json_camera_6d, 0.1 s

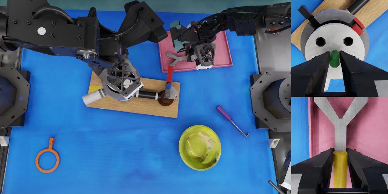R 153 -141 689, -24 25 94, -17 -96 21, 15. L -63 -57 471, 9 10 99, 65 75 -13, 11. Camera 668, 3 -21 -98
{"right": {"position": [0.153, -0.141, 0.689], "rotation": [-0.955, 0.111, -0.274, -0.172, -0.962, 0.213], "gripper": 0.015}, "left": {"position": [-0.063, -0.057, 0.471], "rotation": [0.758, -0.652, 0.004, 0.646, 0.751, -0.135], "gripper": 0.011}}

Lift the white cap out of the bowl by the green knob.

{"right": {"position": [0.152, -0.141, 0.689], "rotation": [-0.956, 0.108, -0.274, -0.170, -0.962, 0.215], "gripper": 0.028}, "left": {"position": [-0.060, -0.052, 0.459], "rotation": [0.758, -0.652, -0.003, 0.645, 0.751, -0.141], "gripper": 0.000}}
